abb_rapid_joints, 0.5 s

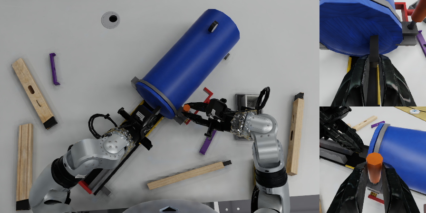R joints -10 -30 -4 -25 15 46 67, 272 -61 153, 36 87 -34, 92 -39 -5, 17. L joints -27 41 -26 -36 -82 66 35, 268 27 117, 55 -53 -65, -68 -73 2, 10. Camera 123 12 839, 23 -1 -97, -4 -100 0
T_ROB_R: MoveAbsJ [-9.7,-29.9,-3.6,-25.1,14.8,45.8,66.6], vmax, fine, tool0;
T_ROB_R: g_MoveTo 16.6;
T_ROB_L: MoveAbsJ [-26.9,40.5,-26.2,-36.1,-82.1,66.1,35.1], vmax, fine, tool0;
T_ROB_L: g_MoveTo 10.1;

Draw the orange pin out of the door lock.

T_ROB_R: MoveAbsJ [-10.2,-30.2,-4.0,-25.5,15.2,46.4,66.6], vmax, fine, tool0;
T_ROB_R: g_MoveTo 0.6;
T_ROB_L: MoveAbsJ [-27.1,40.9,-26.1,-36.0,-82.1,66.3,35.3], vmax, fine, tool0;
T_ROB_L: g_MoveTo 3.7;
